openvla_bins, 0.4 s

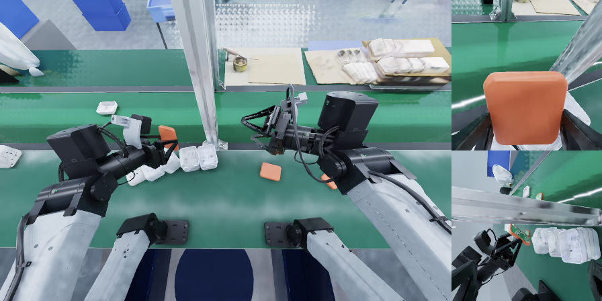R 69 -55 375, -85 -24 46, 38 32 87, 98. L -184 -30 433, 45 -45 77, 89 24 -38, 61. Camera 554, -1 -42 -91

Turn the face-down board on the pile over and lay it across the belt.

114 135 131 123 103 129 255 163 134 119 160 160 165 123
